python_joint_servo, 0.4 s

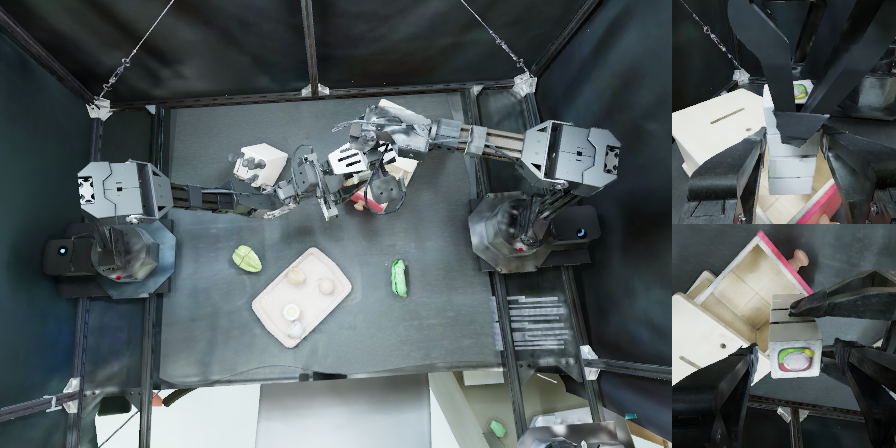R joints -19 5 1 0 83 -124, 130 -102 195, 1 -1 -100, -28 96 -1, 57. L joints 11 24 28 -7 -53 4, 128 -95 167, 27 -96 0, -96 -27 1, 37. Camera -197 -21 1030, 24 -1 -97, -7 -100 0
right.servo_j([-0.336, 0.087, 0.017, -0.004, 1.454, -2.168])
right.gripper.move(0.057)
left.servo_j([0.189, 0.419, 0.488, -0.129, -0.920, 0.076])
left.gripper.move(0.037)

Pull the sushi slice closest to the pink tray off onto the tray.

right.servo_j([-0.336, 0.087, 0.020, -0.004, 1.453, -2.168])
right.gripper.move(0.020)
left.gripper.move(0.020)
